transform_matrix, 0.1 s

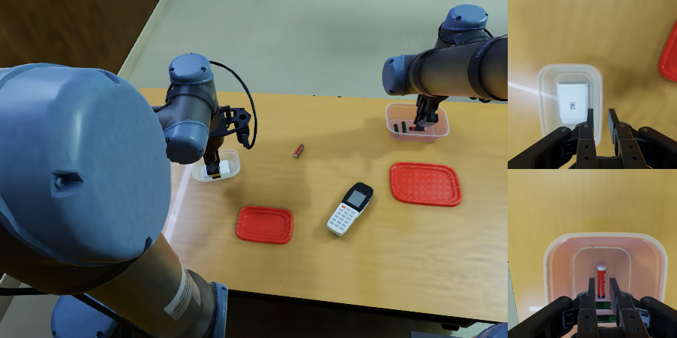R 609 -301 27, 0 -1 -100, -100 1 0, 19. L 386 212 56, 1 0 -100, -95 -31 -1, 20. Camera -105 2 760, 58 13 -81, 14 -99 -7
right matrix: -0.009 -1.000 0.002 0.609 -1.000 0.009 -0.005 -0.301 0.005 -0.002 -1.000 0.027; gripper: 0.019
left matrix: 0.311 -0.950 0.006 0.386 -0.950 -0.311 0.005 0.212 -0.003 -0.007 -1.000 0.056; gripper: 0.020

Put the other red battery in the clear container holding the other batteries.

right matrix: -0.010 -1.000 0.001 0.609 -1.000 0.010 -0.005 -0.301 0.005 -0.001 -1.000 0.033; gripper: 0.024
left matrix: 0.312 -0.950 0.006 0.386 -0.950 -0.312 0.004 0.212 -0.002 -0.007 -1.000 0.056; gripper: 0.019
